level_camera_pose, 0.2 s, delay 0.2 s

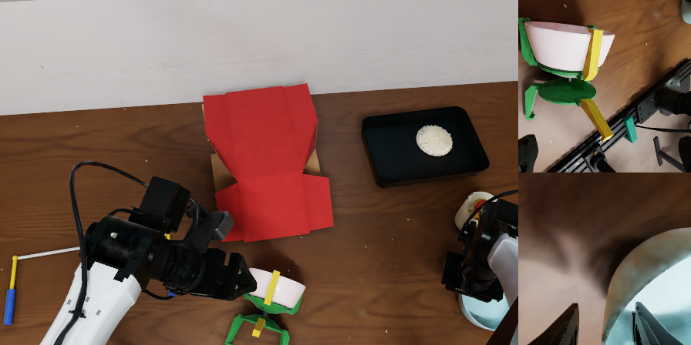R 401 858 189, 14 99 -6, 92 -16 -36, 32. L -50 676 157, 62 78 -5, 76 -62 -20, 83. Camera 896, -1 88 47, 100 1 0
R600714297514599494592484464032 L487669289562578495576438480083

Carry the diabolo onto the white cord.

R600714297514599494592485464032 L489666292567574493557443441084
